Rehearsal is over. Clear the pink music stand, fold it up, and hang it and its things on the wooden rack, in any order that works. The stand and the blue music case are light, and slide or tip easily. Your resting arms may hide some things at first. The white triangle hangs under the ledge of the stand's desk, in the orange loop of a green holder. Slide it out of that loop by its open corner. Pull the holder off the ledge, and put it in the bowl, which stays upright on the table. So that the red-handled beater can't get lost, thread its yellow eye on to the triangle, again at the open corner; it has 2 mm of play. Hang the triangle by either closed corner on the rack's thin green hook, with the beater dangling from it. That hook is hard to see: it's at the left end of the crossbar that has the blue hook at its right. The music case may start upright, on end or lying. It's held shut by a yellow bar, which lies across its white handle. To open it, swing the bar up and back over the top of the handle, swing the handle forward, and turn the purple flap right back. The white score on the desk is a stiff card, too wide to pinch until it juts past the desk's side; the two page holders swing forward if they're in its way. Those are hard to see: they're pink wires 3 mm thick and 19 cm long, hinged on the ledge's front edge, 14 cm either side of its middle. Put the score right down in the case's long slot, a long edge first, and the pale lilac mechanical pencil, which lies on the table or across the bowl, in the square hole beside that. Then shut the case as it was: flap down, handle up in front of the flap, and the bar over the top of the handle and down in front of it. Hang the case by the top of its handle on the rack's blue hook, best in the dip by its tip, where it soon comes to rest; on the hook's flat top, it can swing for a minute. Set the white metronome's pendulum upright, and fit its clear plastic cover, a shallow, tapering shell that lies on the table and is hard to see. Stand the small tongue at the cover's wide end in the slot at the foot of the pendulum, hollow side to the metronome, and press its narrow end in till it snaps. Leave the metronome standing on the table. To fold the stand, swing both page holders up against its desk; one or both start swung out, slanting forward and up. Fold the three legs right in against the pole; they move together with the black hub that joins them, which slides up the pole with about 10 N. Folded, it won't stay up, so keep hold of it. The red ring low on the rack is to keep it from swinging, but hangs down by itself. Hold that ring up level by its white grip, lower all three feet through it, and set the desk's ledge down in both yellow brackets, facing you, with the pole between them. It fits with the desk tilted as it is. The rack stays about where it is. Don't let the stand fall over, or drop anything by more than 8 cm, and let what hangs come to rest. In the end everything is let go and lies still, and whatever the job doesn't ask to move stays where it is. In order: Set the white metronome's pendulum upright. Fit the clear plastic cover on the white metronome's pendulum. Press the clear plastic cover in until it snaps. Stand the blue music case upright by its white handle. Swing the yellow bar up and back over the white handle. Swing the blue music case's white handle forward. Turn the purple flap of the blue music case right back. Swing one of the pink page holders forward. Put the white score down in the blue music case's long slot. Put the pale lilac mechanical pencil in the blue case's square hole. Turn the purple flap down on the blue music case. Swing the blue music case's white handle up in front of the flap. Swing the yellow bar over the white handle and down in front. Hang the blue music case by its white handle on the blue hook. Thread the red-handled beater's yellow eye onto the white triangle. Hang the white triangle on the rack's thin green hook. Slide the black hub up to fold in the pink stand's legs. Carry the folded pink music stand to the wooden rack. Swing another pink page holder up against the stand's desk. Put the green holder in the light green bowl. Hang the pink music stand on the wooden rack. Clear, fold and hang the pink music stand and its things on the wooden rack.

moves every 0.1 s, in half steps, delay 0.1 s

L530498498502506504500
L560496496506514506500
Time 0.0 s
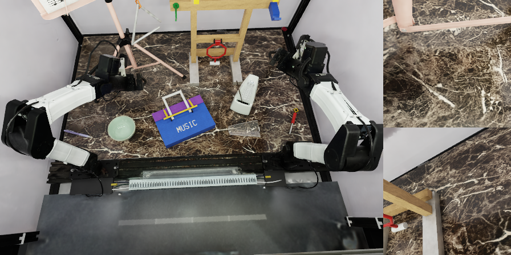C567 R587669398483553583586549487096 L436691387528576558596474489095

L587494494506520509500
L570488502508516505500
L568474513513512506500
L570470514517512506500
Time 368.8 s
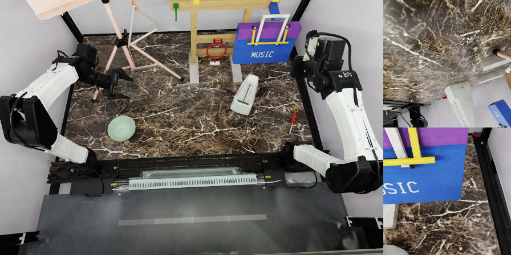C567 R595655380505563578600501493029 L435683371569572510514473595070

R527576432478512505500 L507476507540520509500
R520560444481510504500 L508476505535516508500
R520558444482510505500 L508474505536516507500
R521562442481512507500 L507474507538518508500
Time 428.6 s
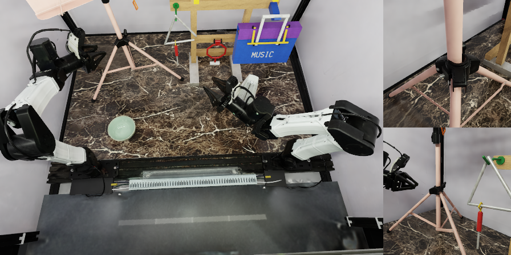C567 R513651357426479564566501575044 L410657401563527573575503434041

L501504491496504495500
L501504491496504495500
L501502491496504495500
L501502491496504495500
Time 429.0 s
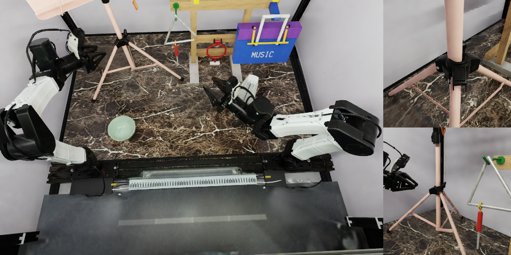C567 R513651357426479564566501575044 L410657401564527572575502433041

L502502494
L502502497
hold
hold
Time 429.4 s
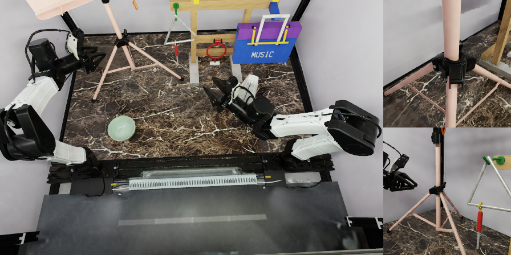C567 R513651357426479564566501575044 L410657400565526571574500432041

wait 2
L511506512
L524510522
L535514534
L540520545
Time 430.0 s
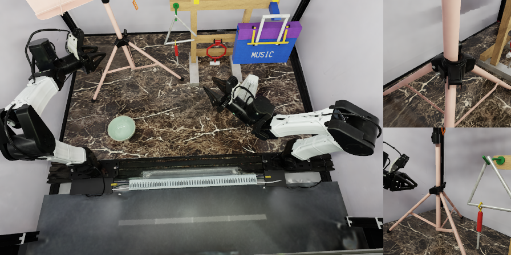C567 R513651357426479564566501575044 L411657400566526570573499432041

L540520552
L535514553506494502500
L523502546508494503500
L518498542509494504500
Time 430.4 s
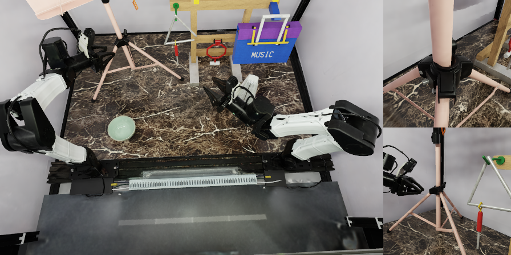C567 R513651357426479564566501575044 L418661405567528568572496431041

L514496540509494504500
L512496536508494503500
L513500535508494503500
L515500531505496503500
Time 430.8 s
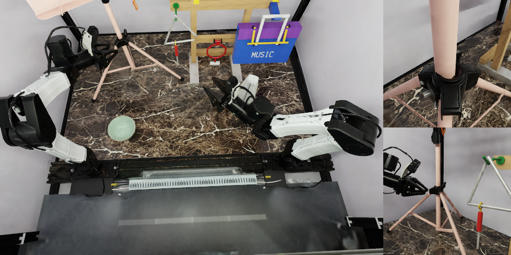C567 R513651357426479564566501575044 L419662408567527569573497431041

L514498533505496503500
L514498533505496503500
L515502531505496503500
L517504530505496503500
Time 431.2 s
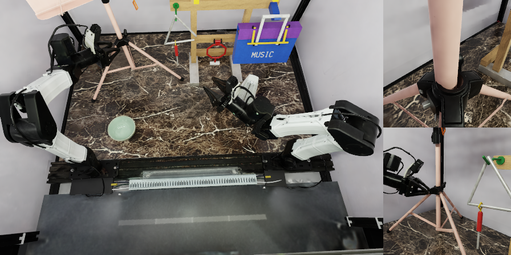C567 R513651357426479564566501575044 L421662410567527569573497431041

L513504528505496503500
L510500525506496502500
L505498522506496502500
L504496519508496503500
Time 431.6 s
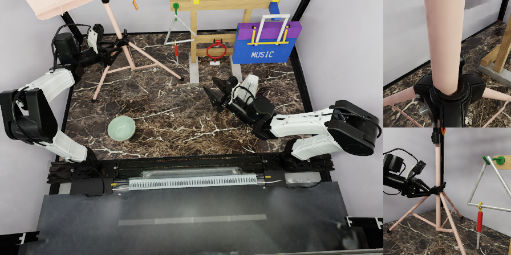C567 R513651357426479564566501575044 L423663411567527569573497431041

L504496519508496503500
L505496518505496503500
L505498515505496503500
L501498510
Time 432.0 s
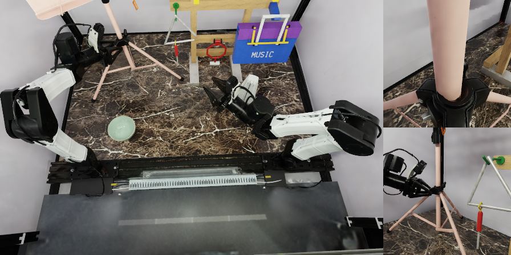C567 R513651357426479564566501575044 L423663413566526570573499432041

L500498504
hold
hold
hold
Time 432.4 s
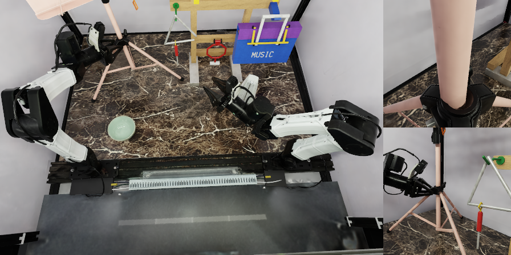C567 R513651357426479564566501575044 L423662414565526572574500433041

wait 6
L501504498
L502504497
L502504497
L502504497
L502504497498502499460
L502504497498502499460
L501504498498502499475
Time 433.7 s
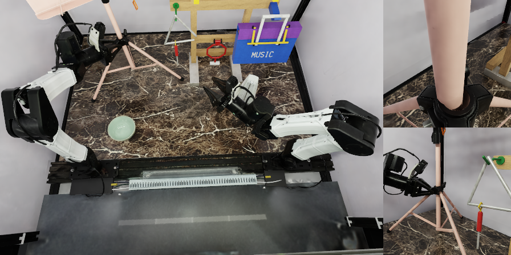C567 R513651357426479564566501575044 L424662414565526571574501432023

L498504499497500498481
L498504499497500498481
L499504497497500498481
L501504498
L501504498
L501504498
L501504498
L501504498
L501504498
hold
hold
L501504498
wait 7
L501494498
L501488498499500497490
L501480498500500496490
L501474498
L501466498503500495490
L501460498504500493490
L501458498503500495490
L501456498
L501454498
L501452498500500496490
L501450498
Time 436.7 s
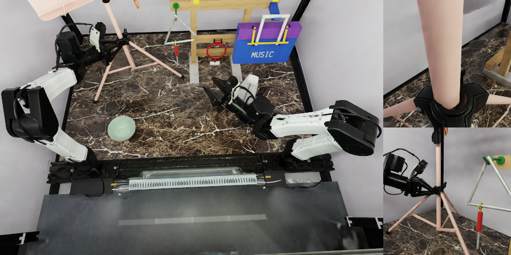C567 R513651357426479564566501575044 L424662414566526571573501432020

L501450498499500497490
L499448497
L499448497501500498490
L500450496
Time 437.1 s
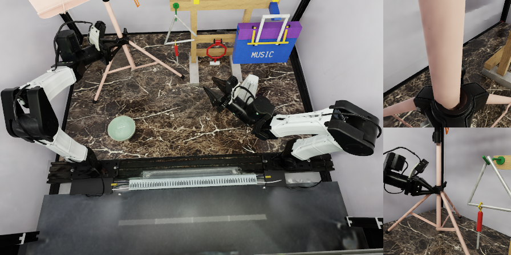C567 R513651357426479564566501575044 L424661414566527570573499432020

L500452496
L500452496
L500452496
L500452496
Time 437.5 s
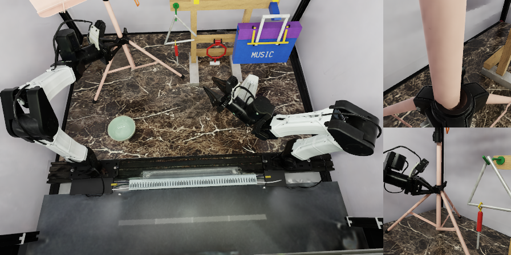C567 R513651357426479564566501575044 L424661414566528570573498432020

L500454496506500499490
L500458496507500500490
L500462496509500501490
L500468500512500500490
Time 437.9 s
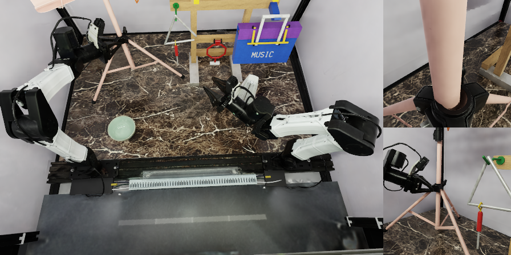C567 R513651357426479564566501575044 L424659413566530569573496432020

L500474504513500501490
L500476507515500503490
L500478507515500503490
L500478507515500503490
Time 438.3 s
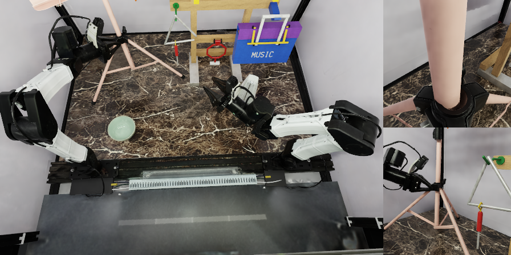C567 R513651357426479564566501575044 L424658413566530569574494432020

L502480501514506504490
L505482496514512504490
L508482488513518506490
L511484483513522506490
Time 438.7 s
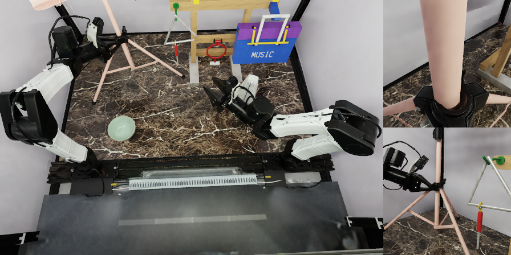C567 R513651357426479564566501575044 L424658413566530569574494433020

L514484478513528506490
L516484475514530504490
L520482473512532503490
L523484472513534501490
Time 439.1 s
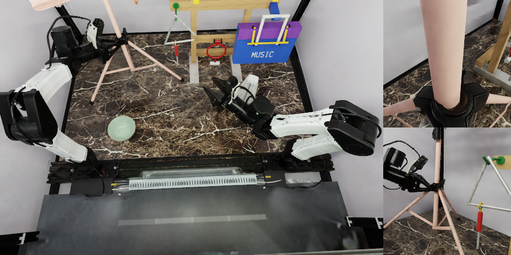C567 R513651357426479564566501575044 L424659411569531566570496429020

L526484471512536500490
L524484470513536499490
L523486472514536500490
L522490474514536500490
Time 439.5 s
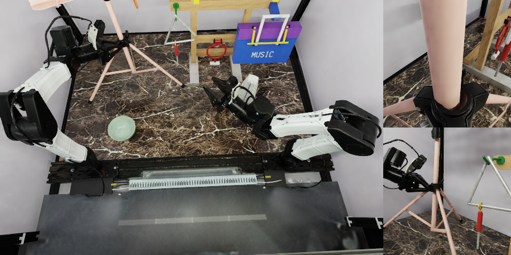C567 R513651357426479564566501575044 L427658408574531559563495423020

L520492477514534500490
L519492479514536500490
L518496483514534500490
L517500485514534500490
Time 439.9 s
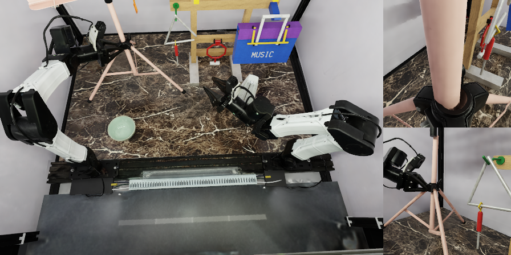C567 R513651357426479564566501575044 L429657405580531552556495417020

L515504484513534499490
L516506482511536498490
L516506482511536498490
L517506480510536495490
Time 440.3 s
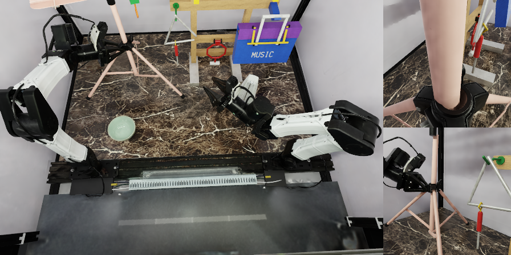C567 R513651357426479564566501575044 L431657404584531545549496413020

L519506479510536495490
L521506475509538494490
L521506475508538491490
L525506473507538490490
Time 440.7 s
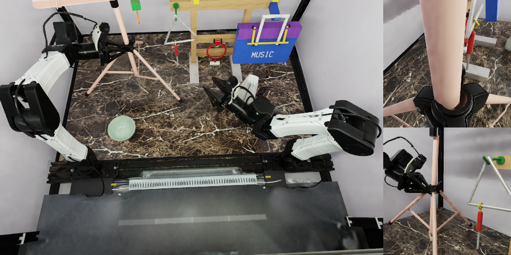C567 R513651357426479564566501575044 L432658404586533539541499409020

L526508471504538486490
L527506470503540485490
L527512470501540484490
L527516470500538486490
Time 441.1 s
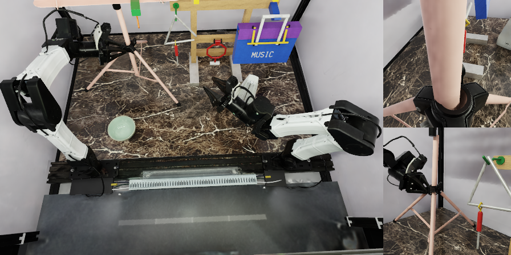C567 R513651357426479564566501575044 L433658404589533531533501406020

L523522467498534484490
L522528466497528486490
L520532470497524486490
L517536473497520486490
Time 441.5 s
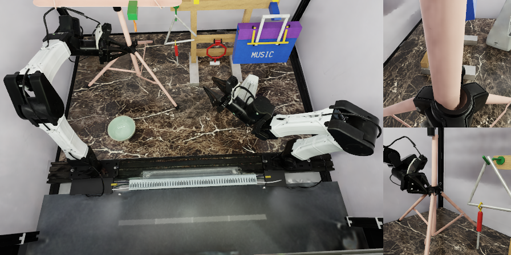C567 R513651357426479564566501575044 L434659403592532524525502403020

L517534478498518489490
L516532479498516489490
L513532480497514491490
L513532480495514490490
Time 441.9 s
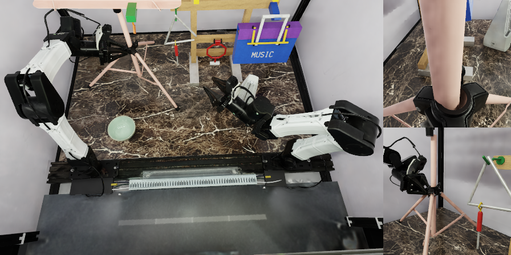C567 R513651357426479564566501575044 L434659402592531522523502403020

L513532480495514490490
L513532480495514490490
L512530482497514491490
L509526482497510493490
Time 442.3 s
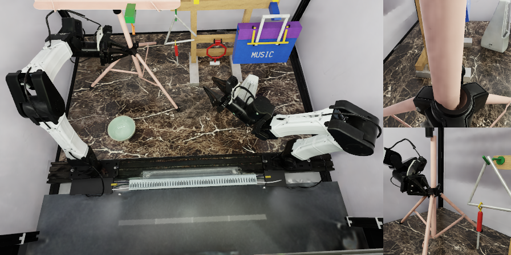C567 R513651357426479564566501575044 L435660402594529520521500402020

L506516487499508497490
L504510491
L500508496
L500508500
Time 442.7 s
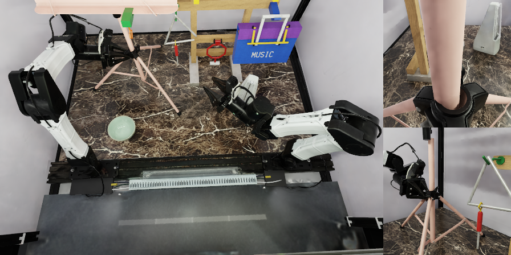C567 R513651357426479564566501575044 L436662399595526516516499401020

L498508503
L500508504
L498506506
L498506506
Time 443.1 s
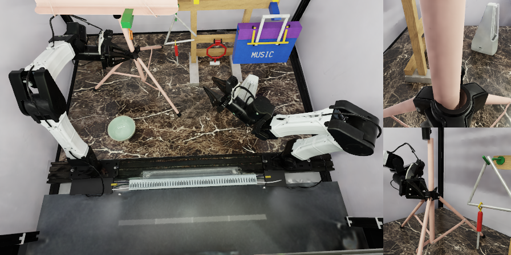C567 R513651357426479564566501575044 L436662399596525515515499401020

L498506506
L498506506
L498506506
L498506506
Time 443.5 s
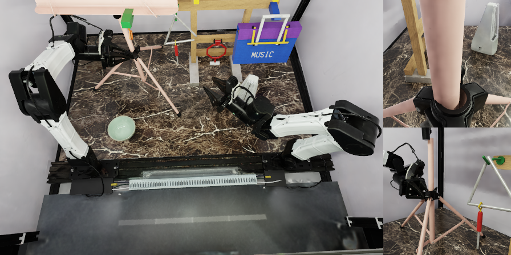C567 R513651357426479564566501575044 L436662399596525515515499401020

L497506505
L497506505501496503521
L497506505501496503521
L498506503501496503519
L496504500
L494504494493498500500
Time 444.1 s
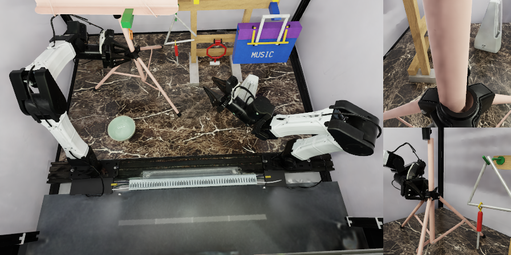C567 R513651357426479564566501575044 L437662400595527516516503401040

L495502492494498498500
L498502492494500498500
L499502490
L500494493
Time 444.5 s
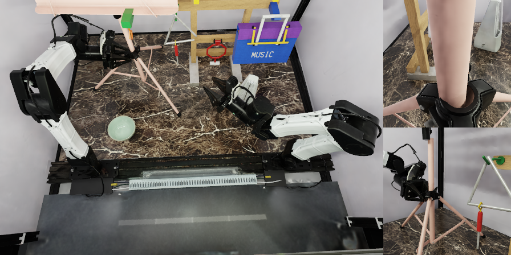C567 R513651357426479564566501575044 L437664400595527516516500401040

L500494496
L500494496
L499492497
L501492498
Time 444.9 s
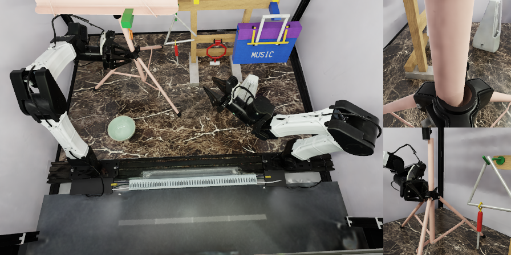C567 R513651357426479564566501575044 L437664399595527515516499401040

L500492500
L500492500
L500492500
L500492500
L500492500
L500492500
L500492500
L500492500
L500492500
L500494500
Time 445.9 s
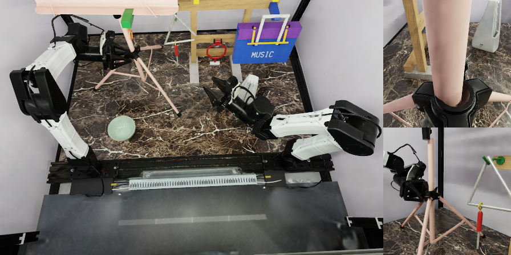C567 R513651357426479564566501575044 L437664399595527515516499401040

L499494502
hold
hold
hold
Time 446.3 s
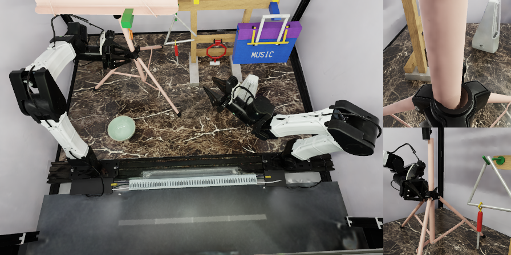C567 R513651357426479564566501575044 L437663399595527515516500401040

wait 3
L484498499500494500500
L469492497500490500500
L454484494500484500500
L446484491499482502500
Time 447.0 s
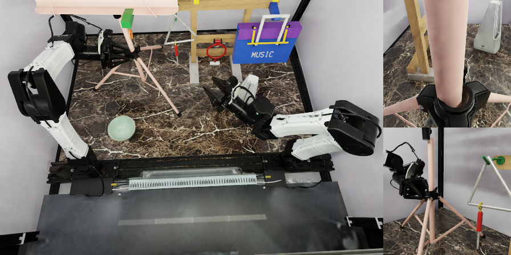C567 R513651357426479564566501575044 L435661399595527517518501402040

L455482481507478512500
L464484474514476519500
L475486469520472527500
L477482476527466532500
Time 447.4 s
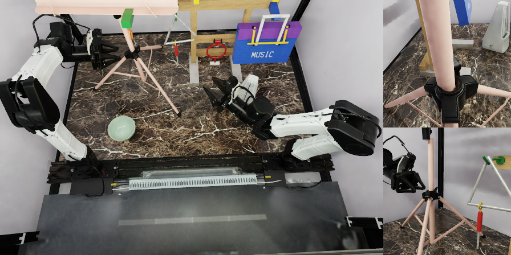C567 R513651357426479564566501575044 L429655395592528527526508404040

L478486483529462533500
L479492489528458530500
L483490494529454526500
L487486499529452521500
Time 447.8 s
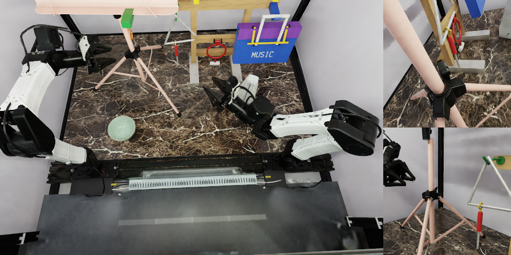C567 R513651357426479564566501575044 L427648387583533544536529411040

L487474501531452515500
L484462506534450510500
L479452510536448504500
L476448511534446498500
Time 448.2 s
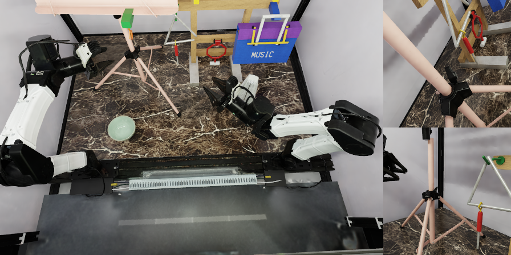C567 R513651357426479564566501575044 L427641381572529563546547425040

L475440510534446491493
L470436509535446487493
L467432507535446480488
L463430505535448475492
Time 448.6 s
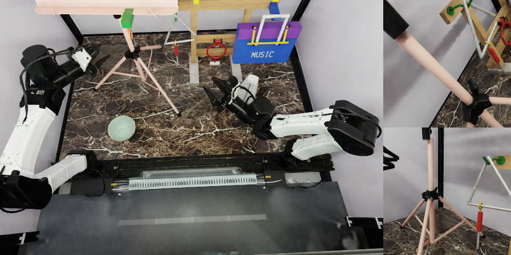C567 R513651357426479564566501575044 L427631377561515578558559444032

L460428500535450468489
L456426498534454462493
R472506510499502497500 L454430497532458458489
R445512522497502493500 L456434498529462459493
